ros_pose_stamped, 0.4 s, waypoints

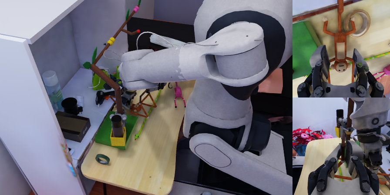R 316 -58 155, 25 96 16, 97 -25 1, 8. L 419 -53 50, 21 -20 -96, -24 -96 15, 55. Camera 53 802 957, 22 -69 -69, -95 -30 0
right_pose: {position: {x: 0.3163, y: -0.0583, z: 0.1549}, orientation: {x: -0.510, y: -0.401, z: -0.605, w: 0.462}}
right_gripper: {position: 0.0078}
left_pose: {position: {x: 0.4189, y: -0.0528, z: 0.0499}, orientation: {x: 0.983, y: -0.110, z: 0.115, w: 0.087}}
left_gripper: {position: 0.0553}

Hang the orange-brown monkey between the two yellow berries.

right_pose: {position: {x: 0.3161, y: -0.0582, z: 0.1550}, orientation: {x: -0.509, y: -0.401, z: -0.604, w: 0.463}}
right_gripper: {position: 0.0000}
left_pose: {position: {x: 0.4232, y: -0.0555, z: 0.0324}, orientation: {x: 0.984, y: -0.110, z: 0.116, w: 0.084}}
left_gripper: {position: 0.0555}
